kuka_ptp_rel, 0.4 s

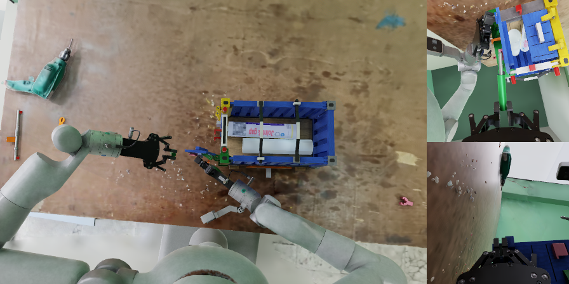R joints 28 46 -79 -115 -59 9 -2, 324 88 77, 46 87 -17, -5 22 98, 4. L joints -105 86 106 -114 118 -5 63, 319 153 261, 3 -88 -48, 99 -3 13, 11. Camera 265 32 1150, 12 2 -99, 16 -99 0

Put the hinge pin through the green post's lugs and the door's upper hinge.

R: PTP_REL {A1 -0.10, A2 -0.62, A3 0.03, A4 0.44, A5 -0.08, A6 0.72, A7 0.85}
R: GRIP(0.1)
L: PTP_REL {A1 -0.34, A2 -1.12, A3 -0.26, A4 -0.04, A5 3.43, A6 2.48, A7 1.42}
L: GRIP(0.0)
